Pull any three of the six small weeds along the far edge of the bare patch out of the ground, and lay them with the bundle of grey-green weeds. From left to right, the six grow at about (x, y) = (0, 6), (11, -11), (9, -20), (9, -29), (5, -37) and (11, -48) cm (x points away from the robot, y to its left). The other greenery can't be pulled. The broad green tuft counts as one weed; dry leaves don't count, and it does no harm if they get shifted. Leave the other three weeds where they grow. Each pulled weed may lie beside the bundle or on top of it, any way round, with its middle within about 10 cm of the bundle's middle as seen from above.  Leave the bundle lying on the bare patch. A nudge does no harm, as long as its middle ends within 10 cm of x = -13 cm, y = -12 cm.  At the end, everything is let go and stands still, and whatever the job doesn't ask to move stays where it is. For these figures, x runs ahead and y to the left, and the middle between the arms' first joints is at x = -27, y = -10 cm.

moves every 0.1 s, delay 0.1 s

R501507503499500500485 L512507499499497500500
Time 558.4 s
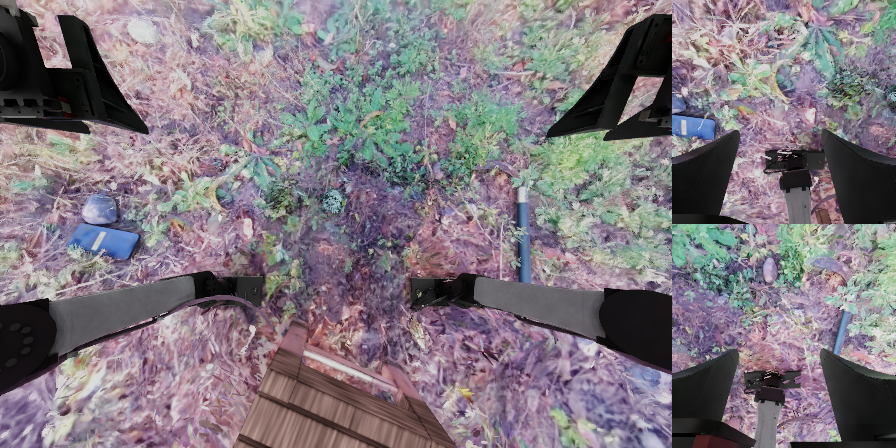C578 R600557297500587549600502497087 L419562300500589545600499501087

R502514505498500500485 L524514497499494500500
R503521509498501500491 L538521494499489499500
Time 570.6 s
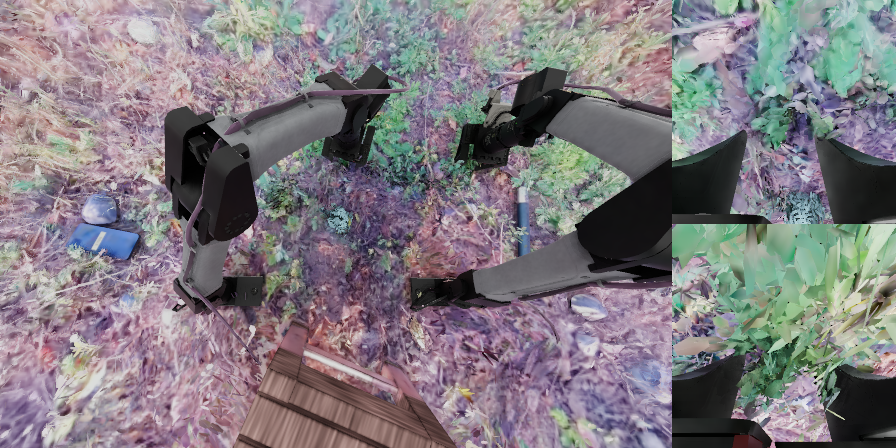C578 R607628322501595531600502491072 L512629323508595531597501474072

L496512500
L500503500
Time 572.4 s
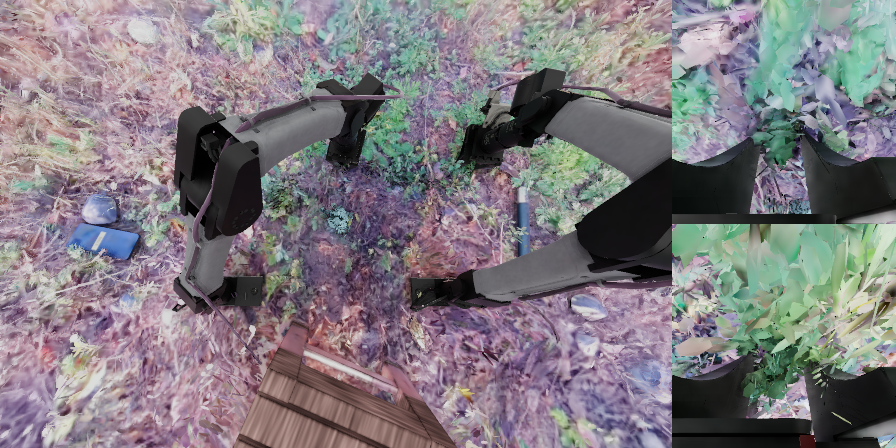C578 R606628322500595531599503490048 L511633323507596528597500475041

R502484498 L499484499
R502470497 L499469497
R502456497 L500455497
R502442496 L501442495
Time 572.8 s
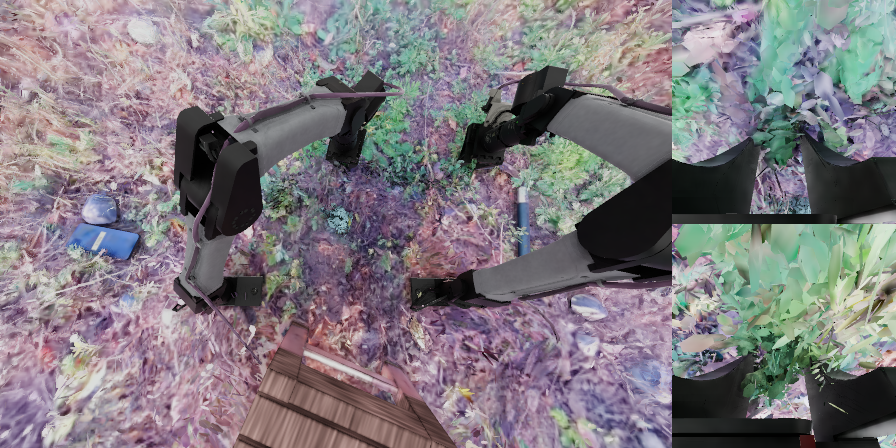C578 R605626318499597525599503490048 L510630321504597525597502475041

R504431505507500498490 L506432499505500497490
R505440512510500498490 L508443502506500496490
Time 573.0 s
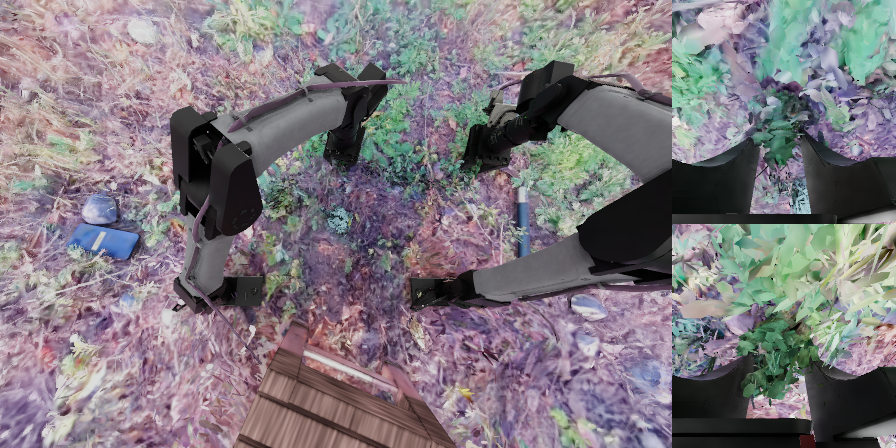C578 R605619317499598522599503490048 L509623321503597523597503475041

R505457512511500498490 L508460503506500495490
R504474508507500499490 L504475500504500497490
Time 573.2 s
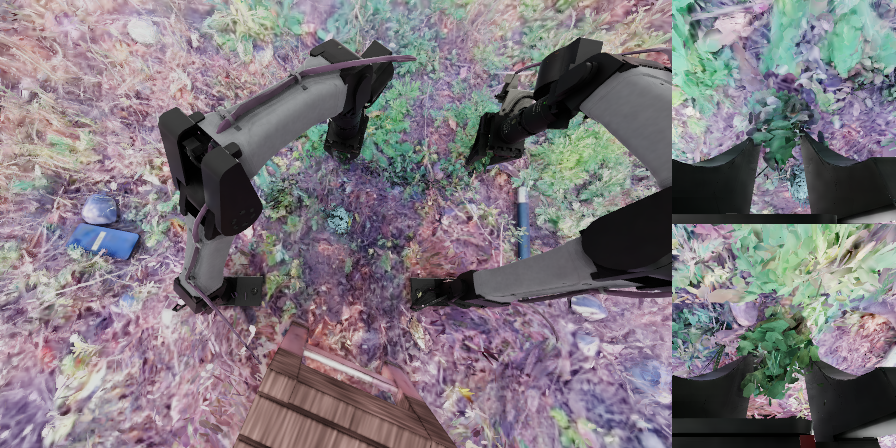C578 R606613319500596526599503490048 L511618322506596526597501475041

R503480504505500499490 L502480498503500498490
R502480505505500499490 L503479498504500498490
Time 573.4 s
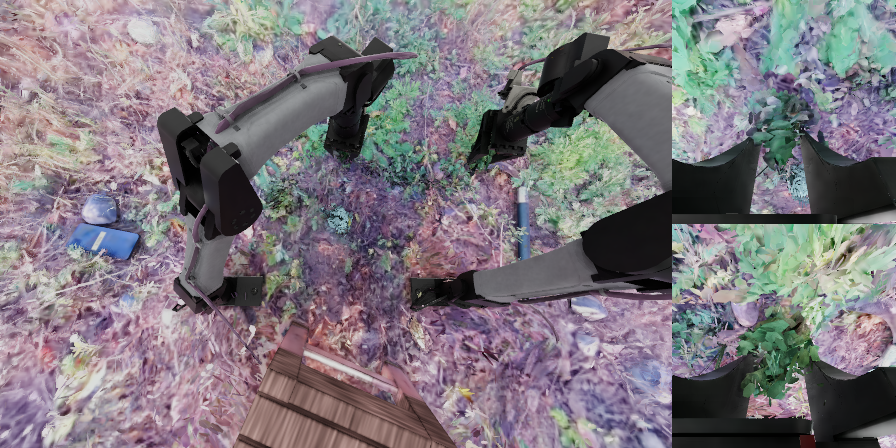C578 R606613318500597526599503490048 L510618322505597526597502475041

R502480506506500499490 L503479499504500497490
R502482505506500499490 L502480500504499497490
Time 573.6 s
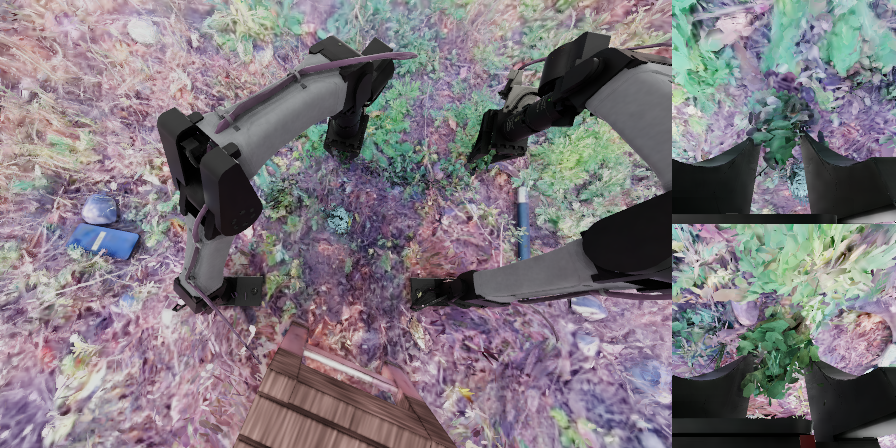C578 R606612319500596527599503490048 L510617322505596526597502475041

R502486504504500499490 L502483499503499498490
R501492502 L502491499
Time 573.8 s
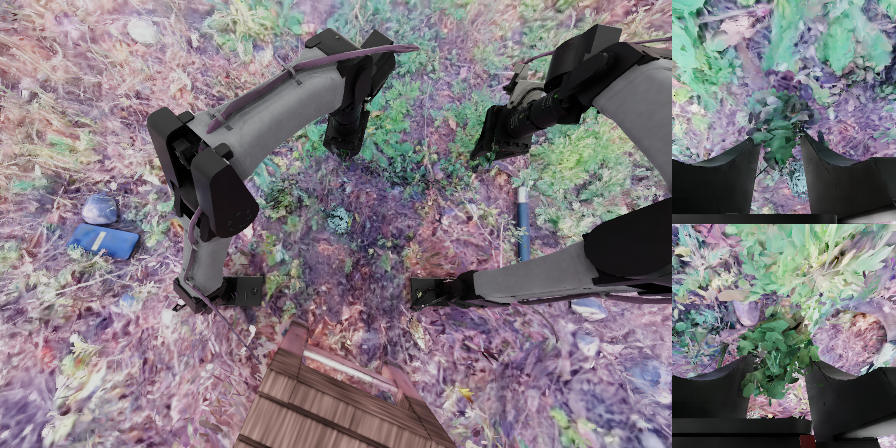C578 R606609320501595530599502490048 L510613322507596529597500475041

R500498501 L502499499
L502503498
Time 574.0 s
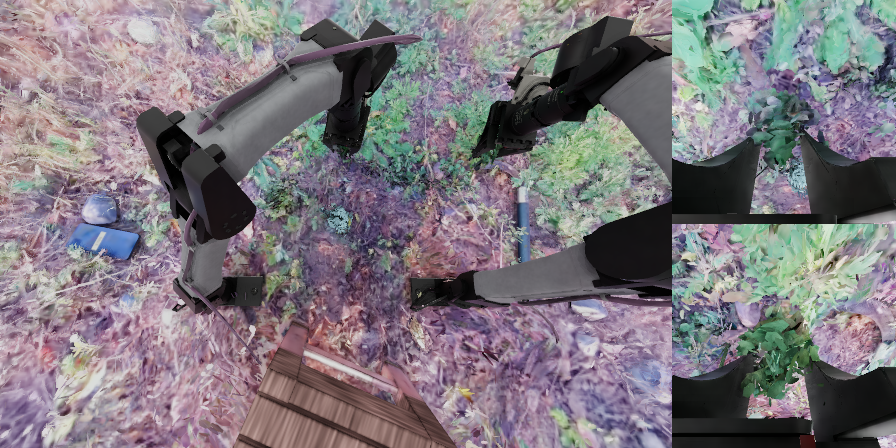C578 R606608320501595531600502490048 L510612322507595529597501475041

L502503498
L501503499
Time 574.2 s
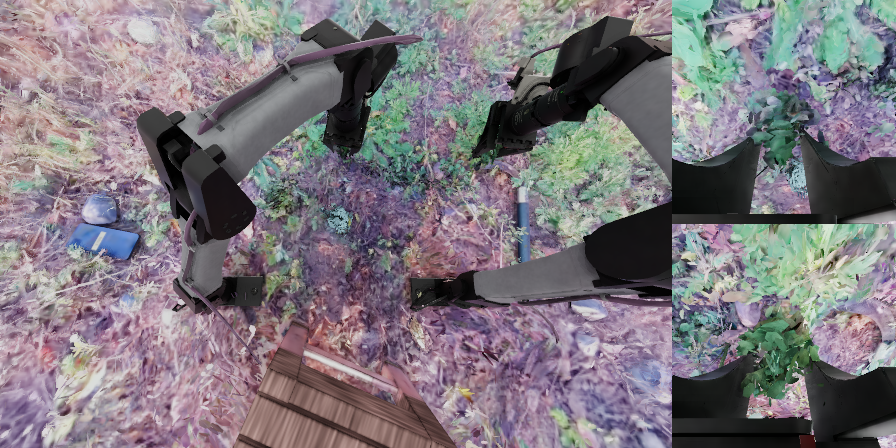C578 R606608320501595531600502490048 L511612322507595529597500475041

L500503500
L500503500
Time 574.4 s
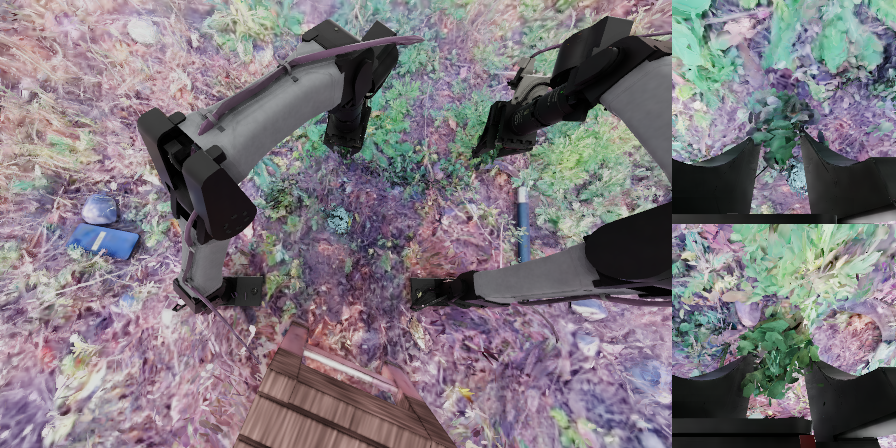C578 R606608320501595531600502490048 L511611322507595529597500476041

L500503500
L500504500
L500504500
L500504500
R497498493 L494502487500504500490
R493496487 L487500475500508500490
R489493480 L478495458499513501490
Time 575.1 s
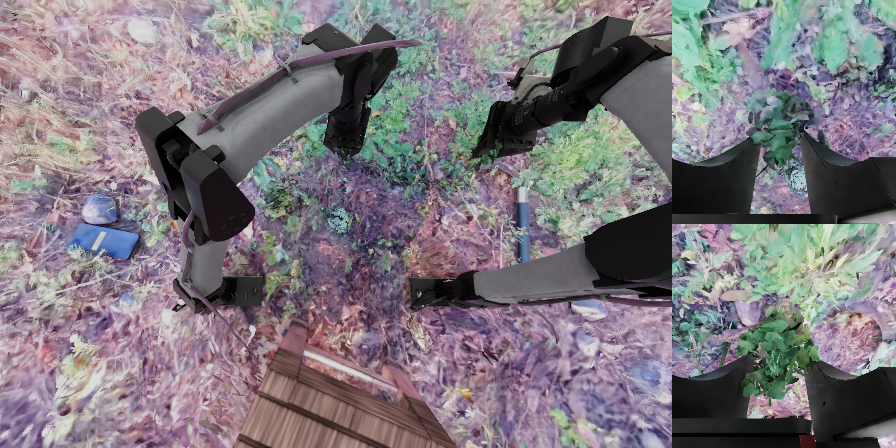C578 R606607319501595531600502490048 L509614319506596528597501475041

R486494474499502500490 L476485451500517499490
R482496470 L474481443501521498490
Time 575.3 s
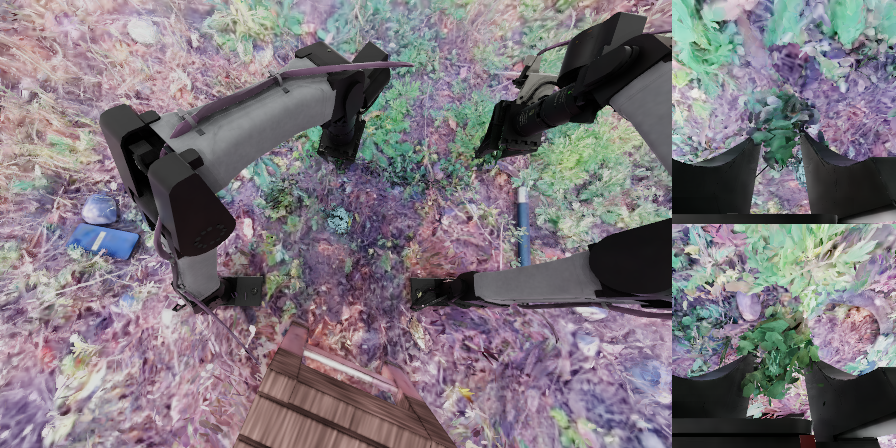C578 R605604316502594533600501491048 L505612312507596528595502469041

R480497468498503501490 L472484437500524498490
R479496466497503501490 L469489433499525499490
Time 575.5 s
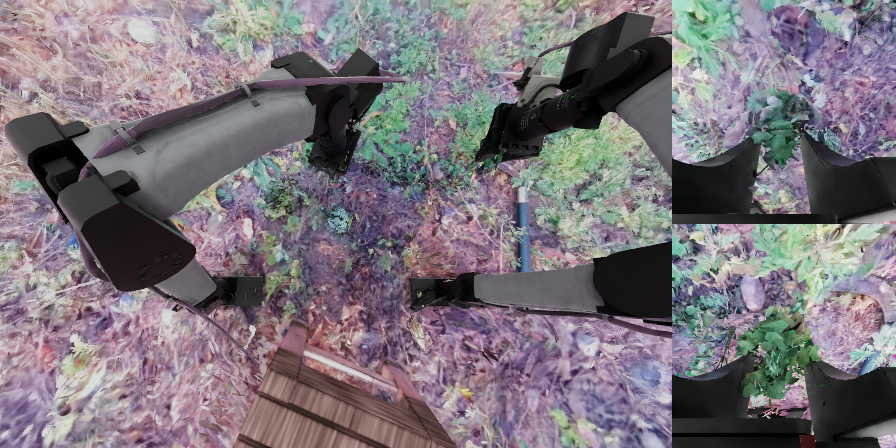C578 R602602311502594533600501490048 L500609302511595529591502459041

R478495465498504501490 L469492433499526499490
R476496464498504501490 L472510440499525499490
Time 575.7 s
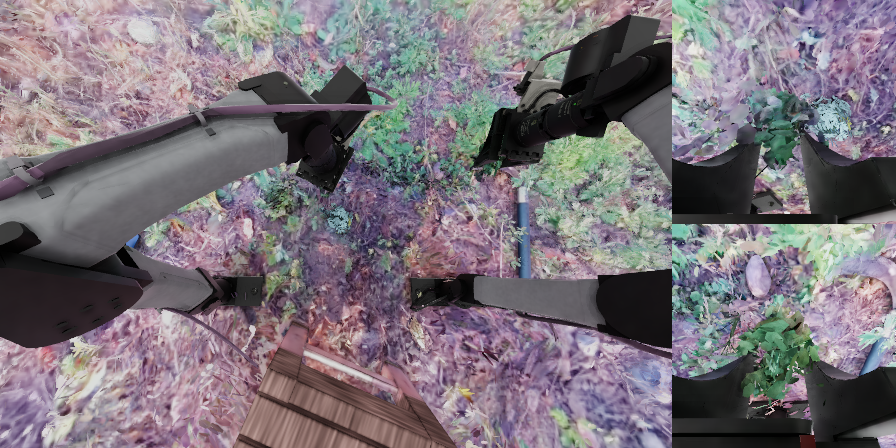C578 R598600306502594533599501490048 L494606291514595527586502449041

R475496463497504501490 L477526448499525499490
R471498465497505501490 L484544465497520501490
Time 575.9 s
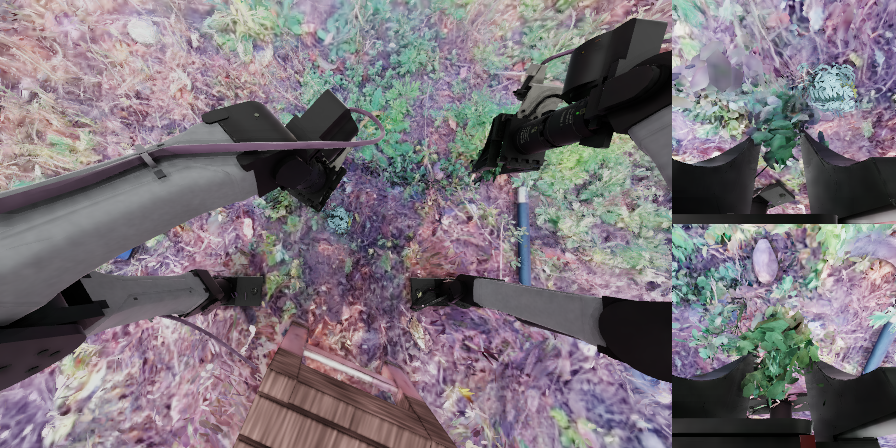C578 R594597300502594533599502490048 L491608283519594527579501439041

R469501468497505501490 L489553479496515502490
R465505472497506501490 L493549489497510501490
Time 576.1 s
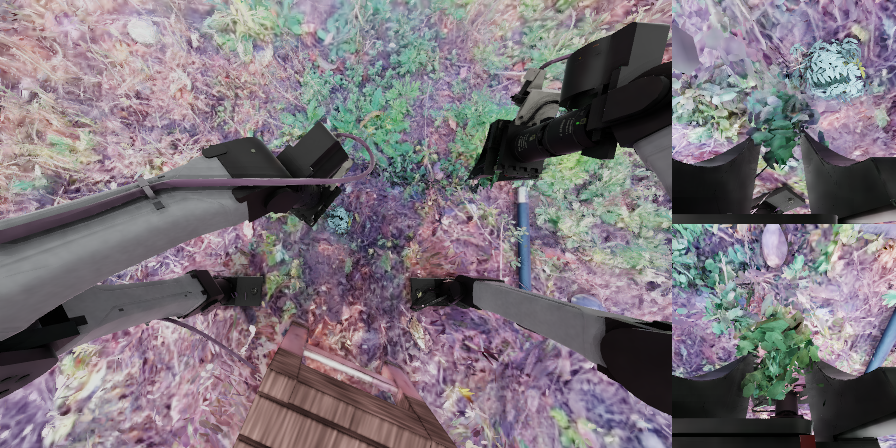C578 R589595295502594533599502490048 L490616280521594526575501434041

R464508476497506500490 L493546490496507502490
R462510480497507500490 L493540490495505503490
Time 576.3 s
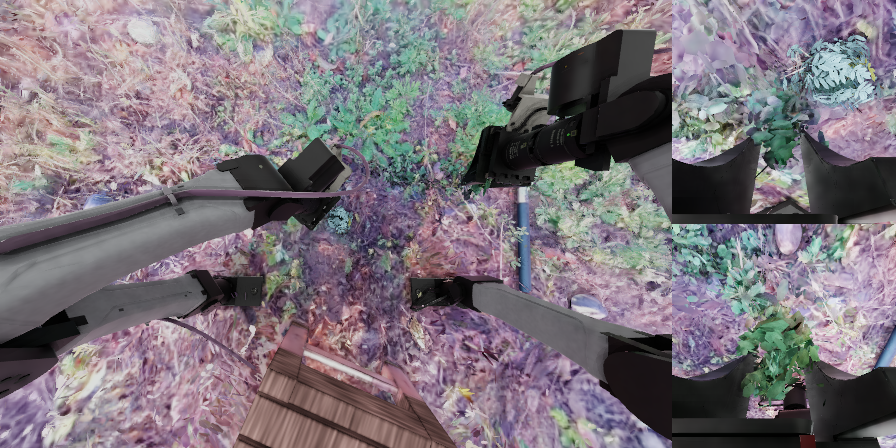C578 R582594292501594534599502490048 L490621280523594526573501432041

R462512481497508500490 L493535490495504503490
R462512482497509500490 L493525490496504503490
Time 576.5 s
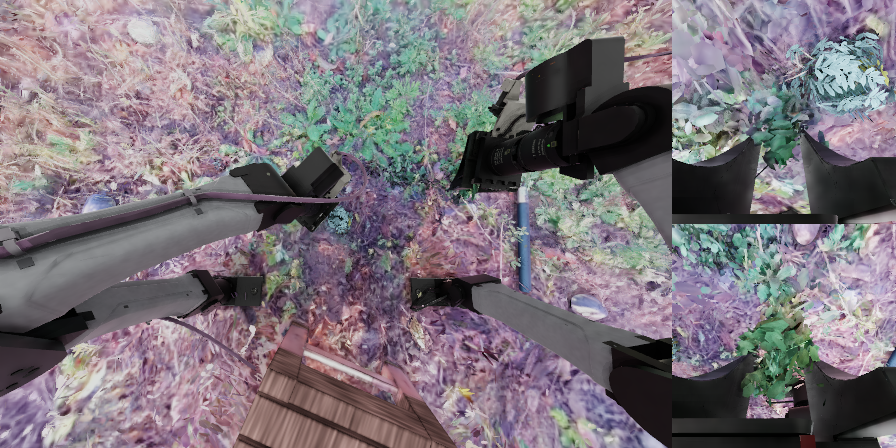C578 R575595290501594534599502490048 L490625280522594525573501431041

R463512482497509499490 L494517491496503502490
R463512483497510499490 L494514491496503502517
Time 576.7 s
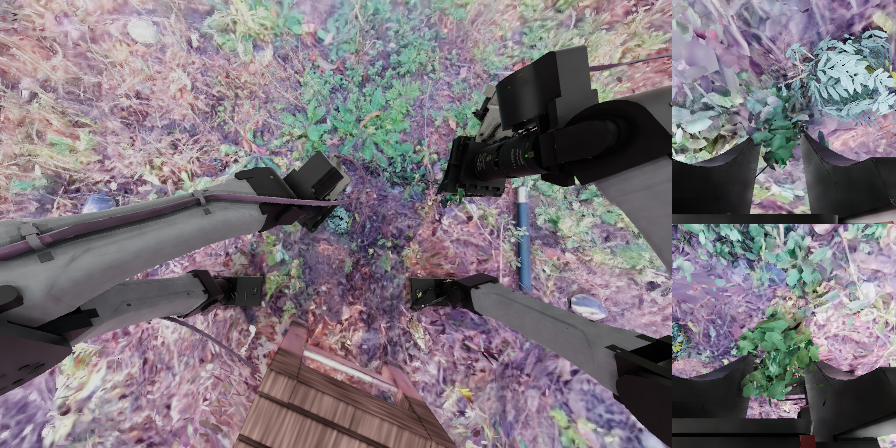C578 R568595287501594533599503489048 L490626280522594525573501431041

R464512484497510499490 L495513492496503502517
R463513485497510498490 L495513492496503502515
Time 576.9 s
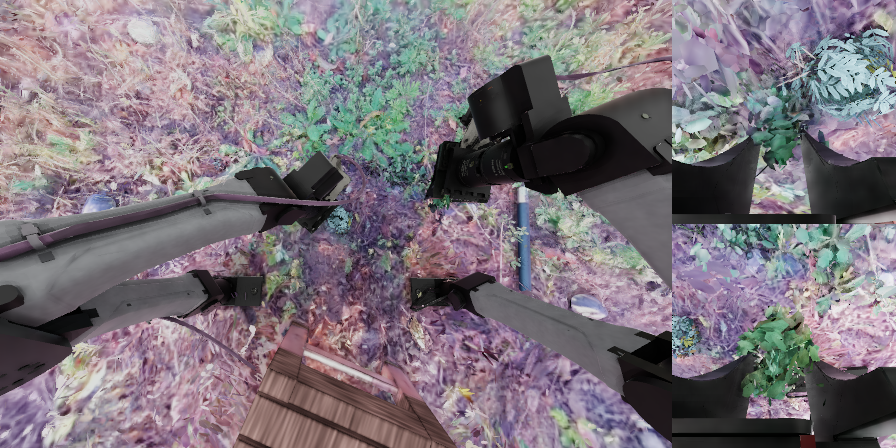C578 R561595284501594533599503488048 L490626280522594525573501431056

R462513487498509498490 L495513492496503502500
R461510489499509498490 L495497493497503502500
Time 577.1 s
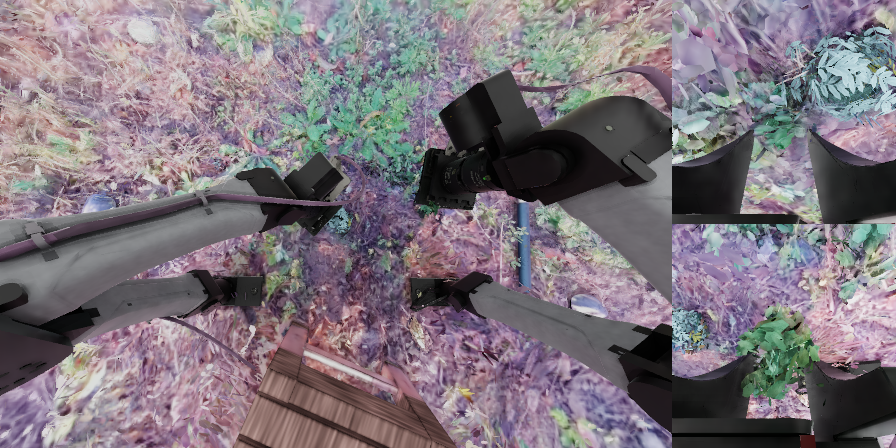C578 R555597281502595531599502487048 L489628279521595524572501430057

R461506491500509499490 L497478495498502501500
R460504493501510499490 L500455499
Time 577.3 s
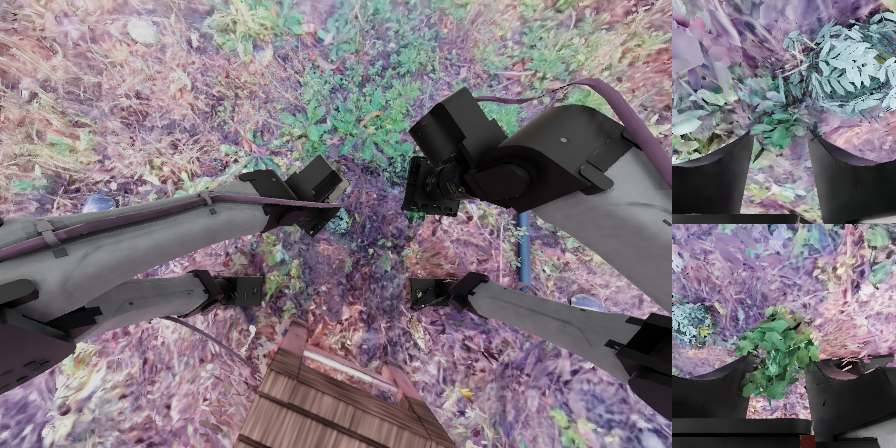C578 R548598278503595530599501486048 L486629276517597519571501430057

R459505493501509499490 L508433507503501495500
R458506492501509499490 L499421515506497492500
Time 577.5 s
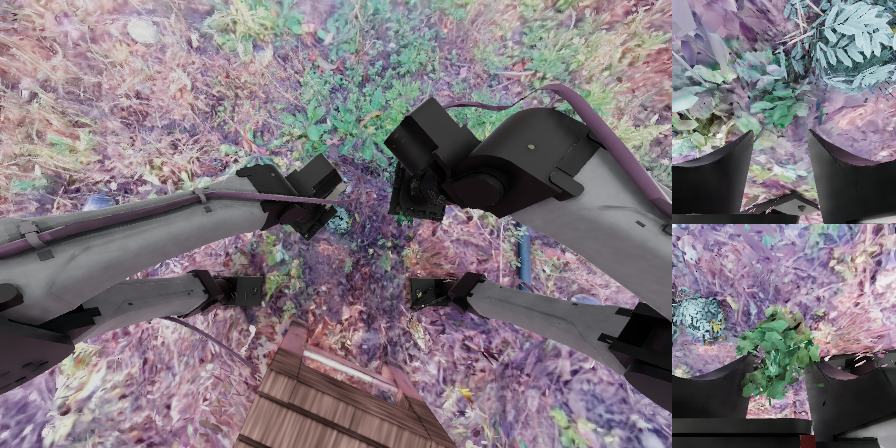C578 R541598276504595530599501484048 L485621275514598516571502429057

R458506492501509499490 L484422518506493492500
R458506492501508499490 L460440521505487494500
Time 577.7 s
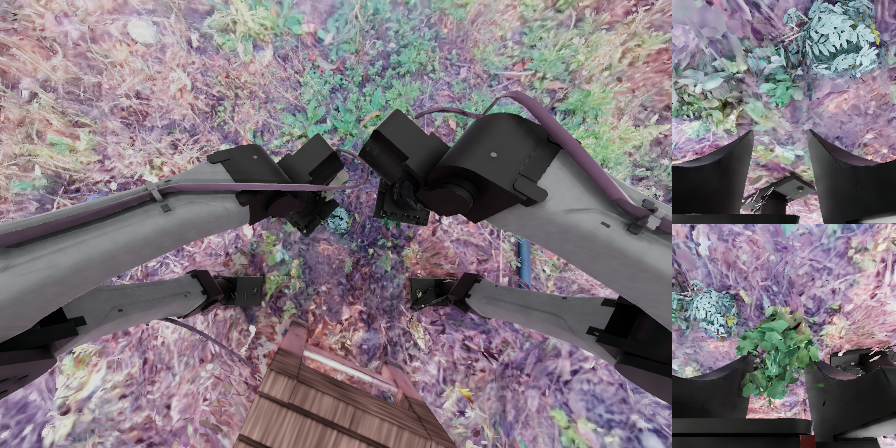C578 R534598274505595530598501482048 L483610276516597518572501430057

R458506492502508499490 L445455525505483495500
R458507491502508499490 L436467525505482496500
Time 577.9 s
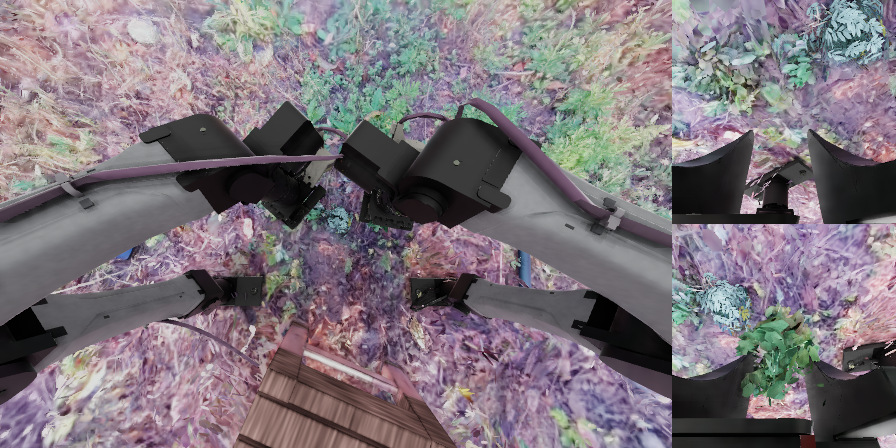C578 R527598272505595530598501481048 L474603280516597520579500438057

R458507491502507499490 L433471523504484497500
R458508491502507499490 L434475521504485497500
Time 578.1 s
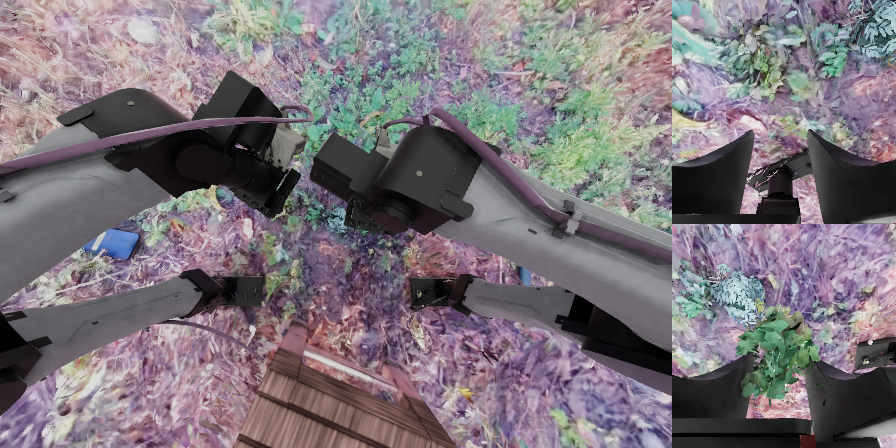C578 R520599270505595530598501479048 L463599284514596523586500449057

R458508491501507499490 L436477519503487498500
R459514491501506499490 L445477517504490498500
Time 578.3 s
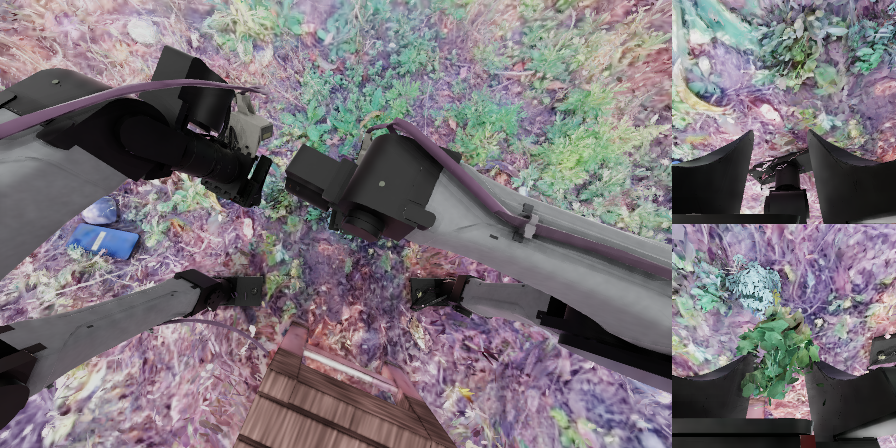C578 R513599268506595530598501478048 L451598287511597523591500458057

R460519492501506499490 L453477516505492498500
R469529493501505498490 L473480511506496498500
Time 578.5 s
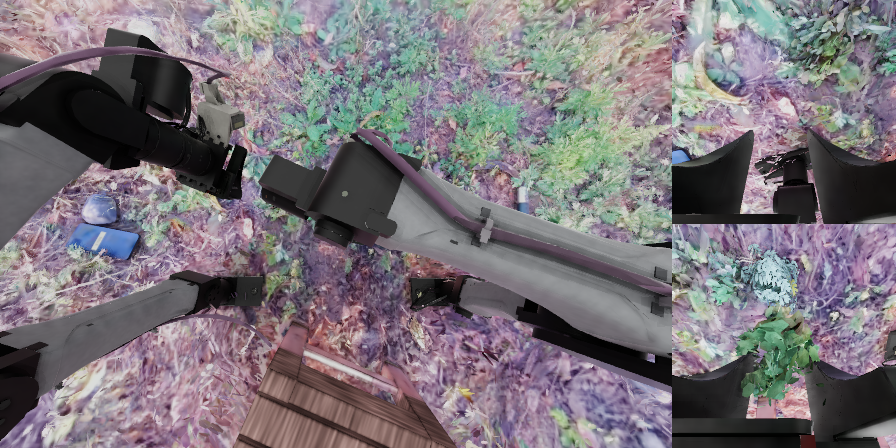C578 R506600266505595530597502477048 L442596289510597524593500465057

R476536495501504498490 L488484506505500498500
R486539498502503498490 L497487502504501498500
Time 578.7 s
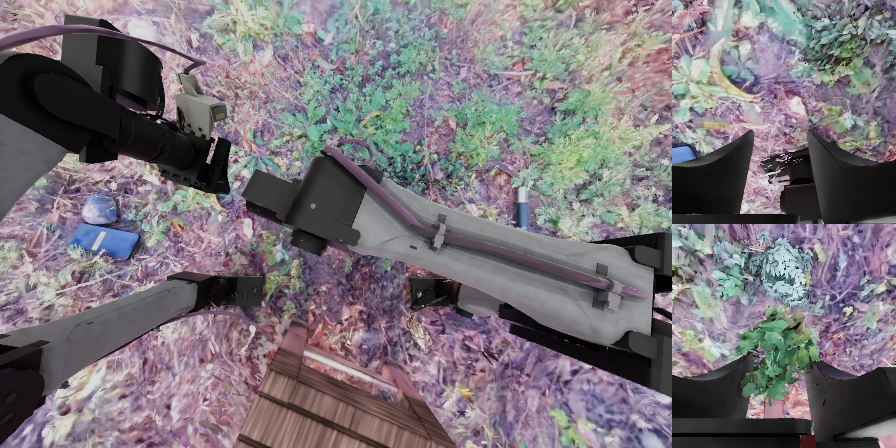C578 R502604265505595530597503475048 L440595290510596525594500465057

R495543499501503496490 L498487502504500499500
R505546498500502494490 L498487502504499499500
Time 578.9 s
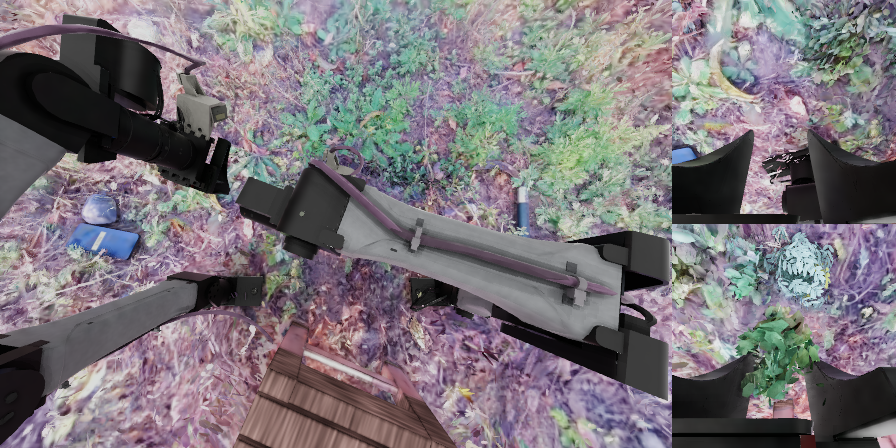C578 R499608265503595531597505475048 L440595290510596525593499464057

R507546498500502493490 L498487502504499499500
R508542498500501493490 L498489503504499499500
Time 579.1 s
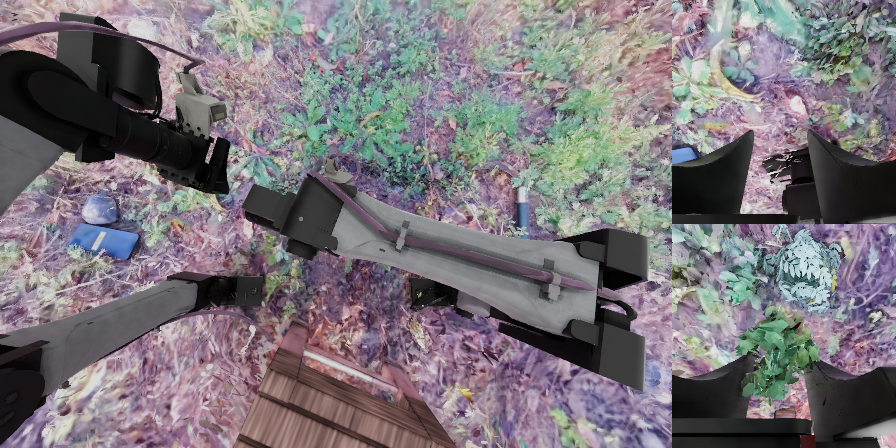C578 R499613265503595531596505474048 L439594291510596526593499464057

R507539498500501494490 L499493501
R507536498500501494490 L500497500
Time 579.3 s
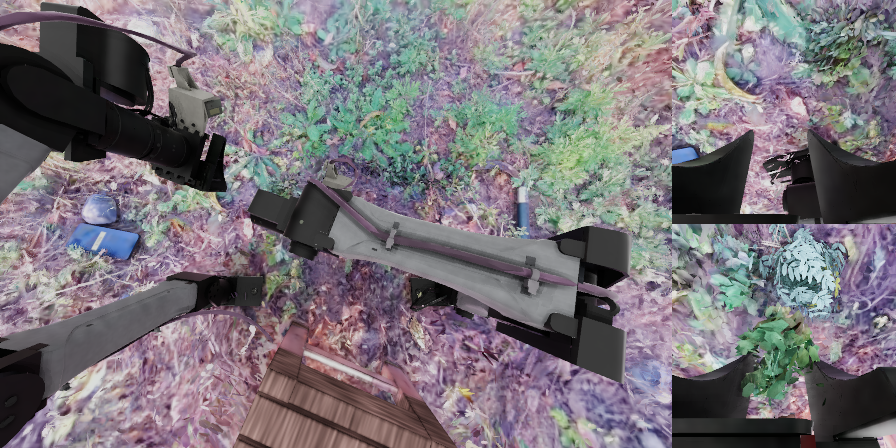C578 R499617265503595531596505474048 L439592291511595528594500465057

R508533497500501494490
R508530497500501494490
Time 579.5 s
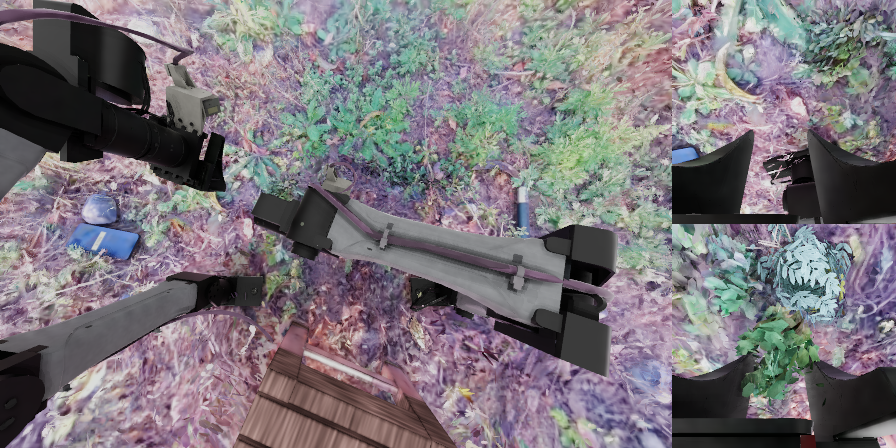C578 R499619265503595531596505474048 L439592291511595528594500465057

R508528497500501494490
R507524498500501494490
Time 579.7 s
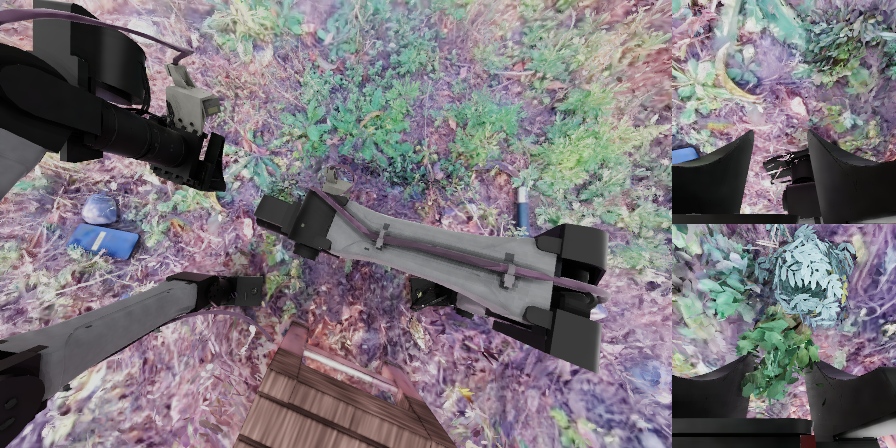C578 R499621265504595531596505474048 L439592291511595528594500465057

R507521497500501494490
R507519497500501494490
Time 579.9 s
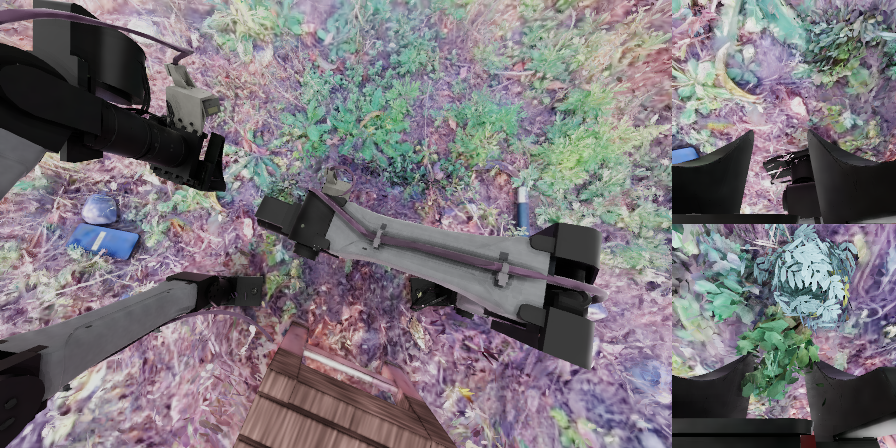C578 R499622265504595531596504474048 L439592291511595528594500465057

R507519498500501495490
R507519498500501495490
R507519498500501495490
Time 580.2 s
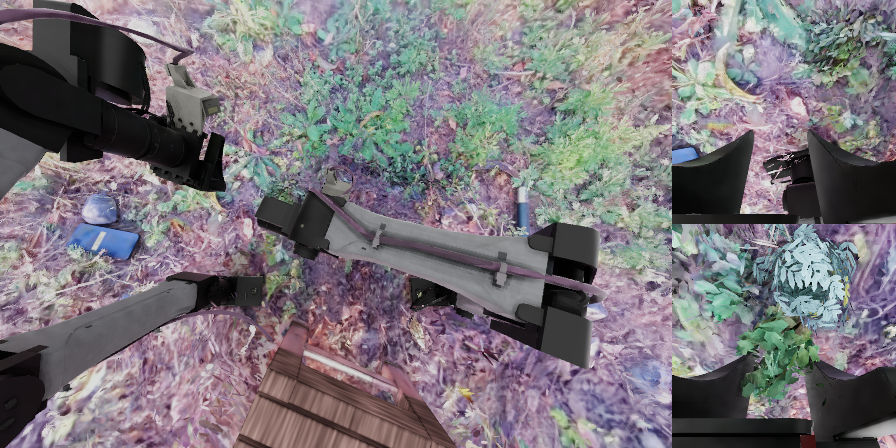C578 R499623265504595531596504474048 L439592291511595528594500465057

R507515498500501495490
R504508499
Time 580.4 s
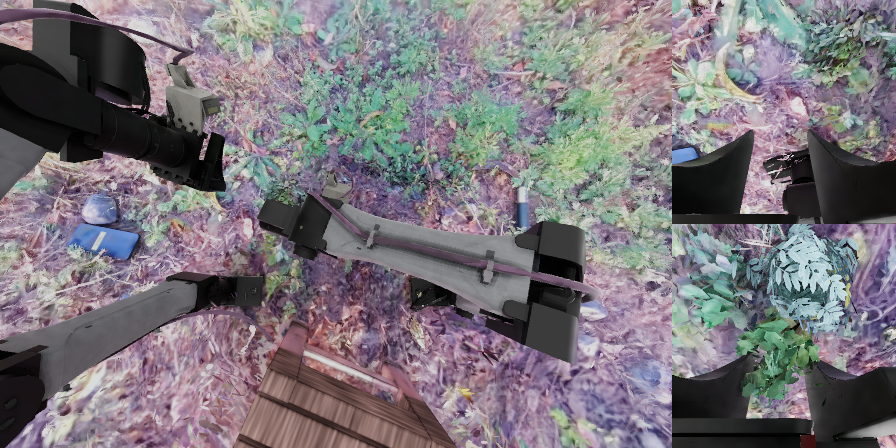C578 R501625265508595530596501473048 L439592291511595528594500465057

R502503500
hold
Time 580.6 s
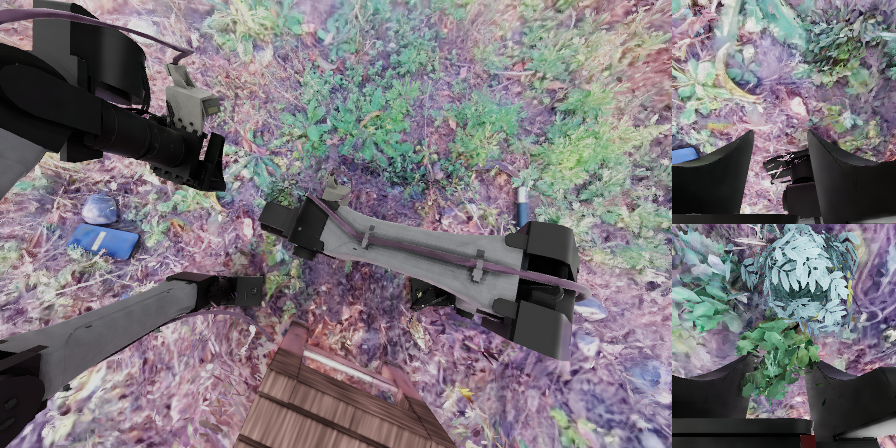C578 R501626265508595531596500473048 L439592291511595528594500465057

hold
R500501500500499500514
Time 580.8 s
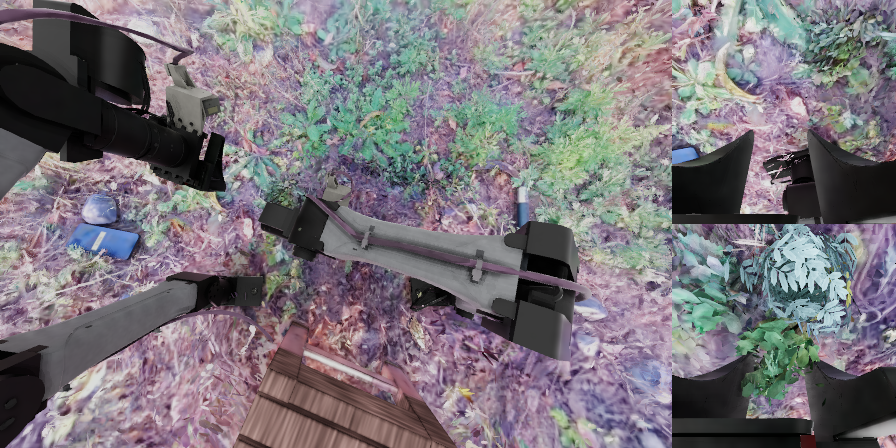C578 R501626265509595531596500473048 L439592291511595528594500465057

R500500500500499500514
R500500500500499500512
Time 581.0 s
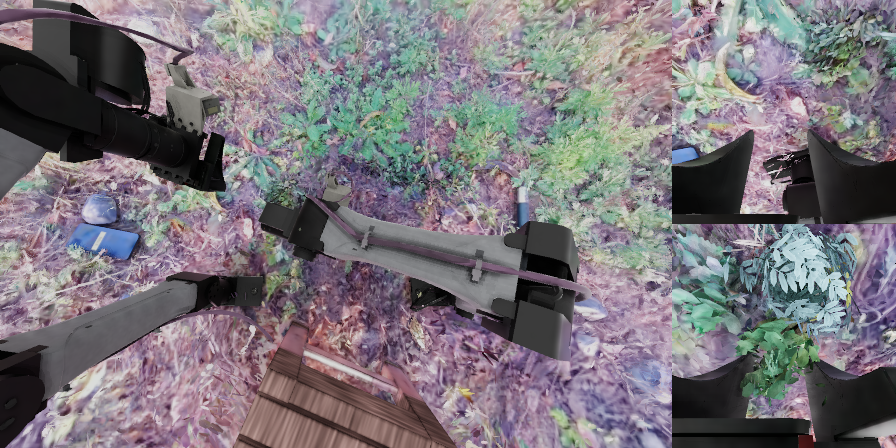C578 R501626265509595531596500473060 L439592291511595528594500465057

hold
hold
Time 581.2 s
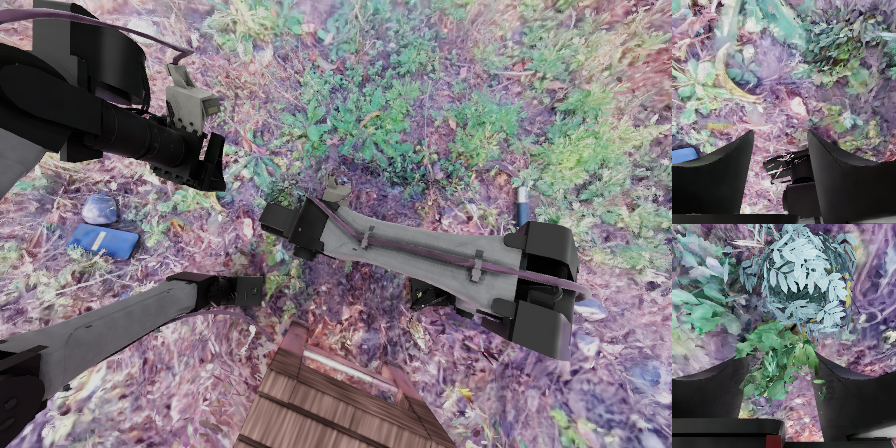C578 R501626265509595531596500473060 L439592291511595528594500465057

hold
R500486500
R500473500
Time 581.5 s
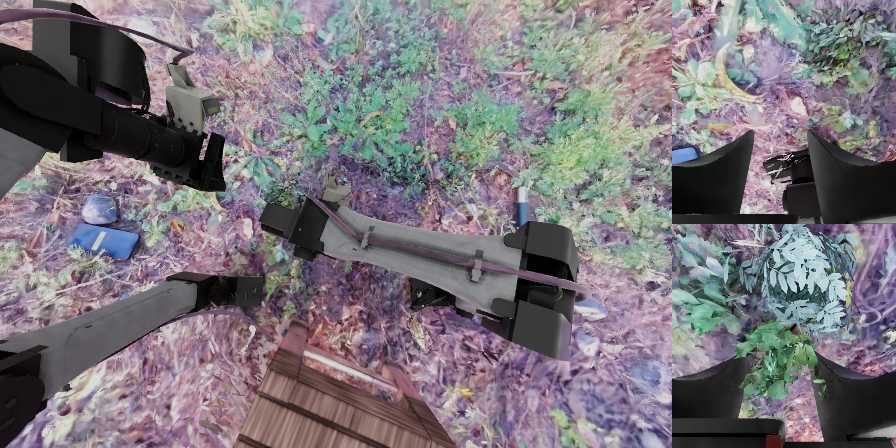C578 R501626265509595531596500473060 L439592291511595528594500465057

R497454501
R489438503502500505500
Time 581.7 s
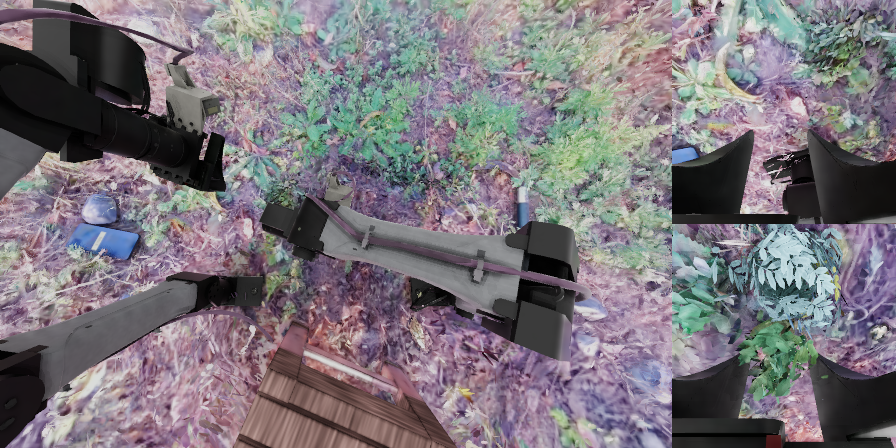C578 R504623264514595529596494473060 L439592291511595528594500465057

R496429511502500507500
R505426518502500508500
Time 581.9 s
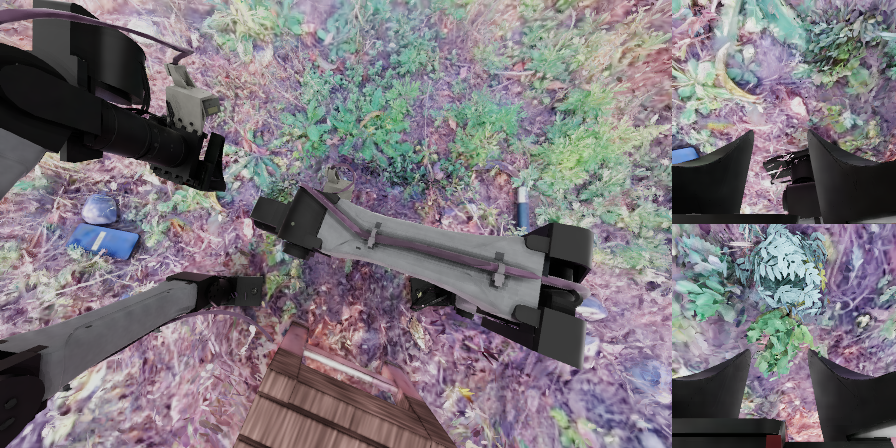C578 R503614264515595529596493473060 L439592291511595528594500465057

R526442532502497508526
R542458545503495509526
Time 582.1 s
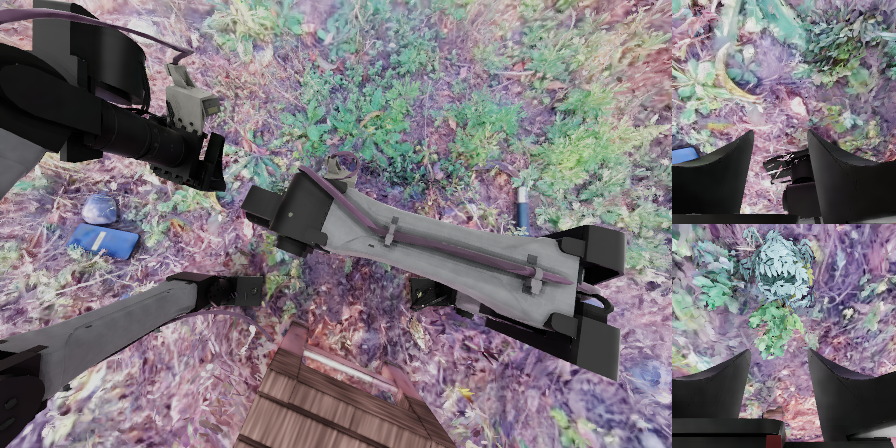C578 R506606267513595529596495474072 L439592291511595528594500465057

R558476549502491505515
R565489545500487502500
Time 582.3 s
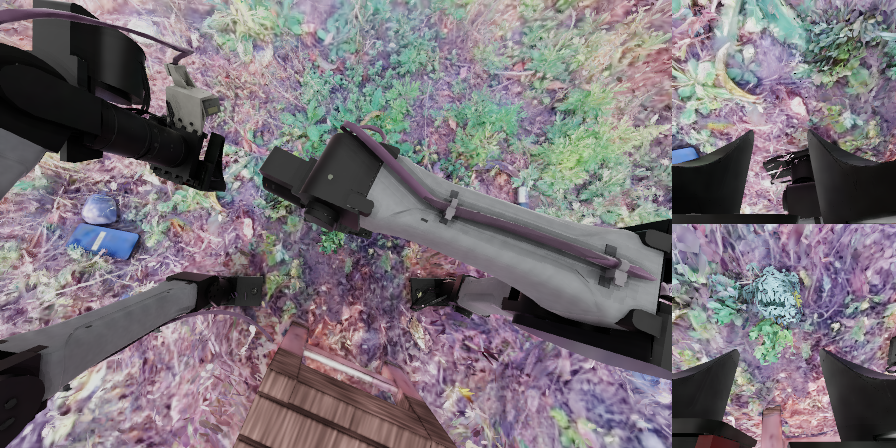C578 R515601277509594532596500473086 L439592291511595528594500465057

R565496542498485500500
R565497541498483500500
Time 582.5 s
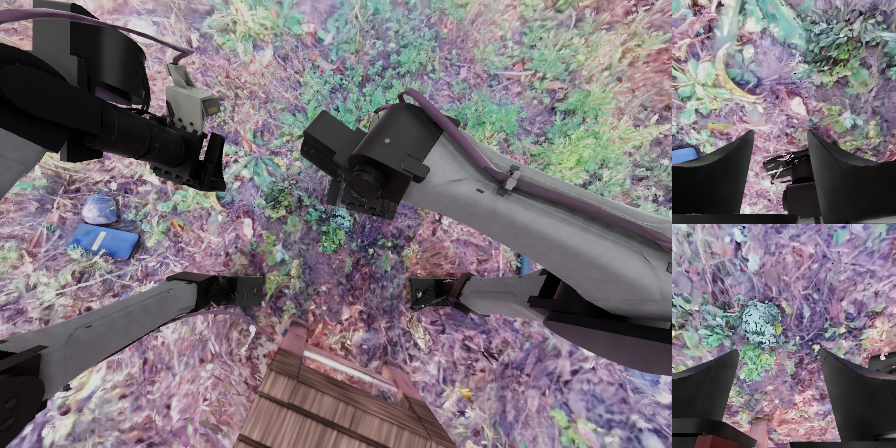C578 R526602285508594532597500477086 L439592291511595528594500465057

R563497541498482501500
R563496540499481501500
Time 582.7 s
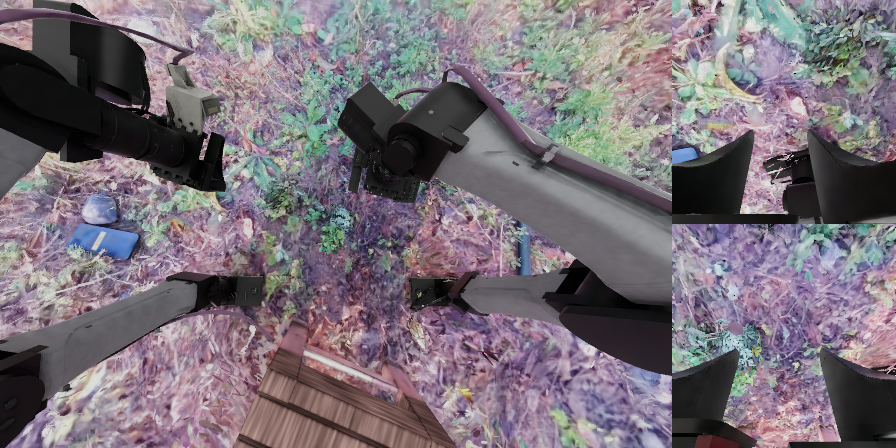C578 R537603293507595531598499481086 L439592291511595528594500465057

R558504539499482502500
R554511539499482502500
